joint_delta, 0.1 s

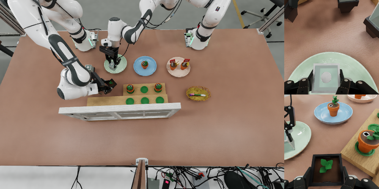R joints 4 29 14 -115 40 116 -140, 440 -230 90, -47 55 -70, 76 65 0, 61. L joints 59 -81 -114 -78 -59 138 -27, 250 -242 52, 44 -24 -87, -50 -87 -2, 49. Camera 823 26 935, -33 -2 -94, 0 100 -2

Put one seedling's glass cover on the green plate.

R500500500500500500500485 L511498491511504506486485
